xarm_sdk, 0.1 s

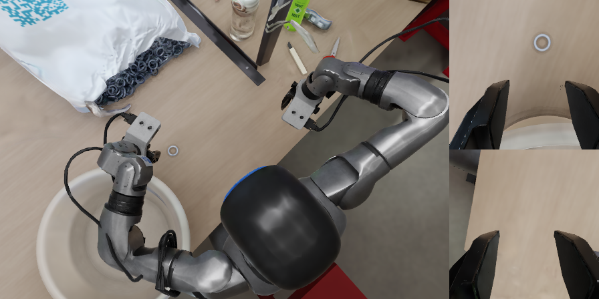R 163 -223 134, -1 33 -94, 94 32 10, 41. L 305 105 158, 10 -27 -96, -93 -36 1, 43. Camera 101 42 923, 12 -10 -99, -63 -77 0
right.set_servo_cartesian([163.0, -223.1, 133.8, 173.9, -18.3, 110.6])
right.set_gripper_position(423)
left.set_servo_cartesian([305.3, 105.0, 157.5, 179.6, -16.7, -69.0])
left.set_gripper_position(447)

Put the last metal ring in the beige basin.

right.set_servo_cartesian([162.9, -223.3, 133.6, 173.9, -18.3, 110.7])
right.set_gripper_position(433)
left.set_servo_cartesian([311.9, 78.5, 96.7, 180.0, -11.3, -74.0])
left.set_gripper_position(456)
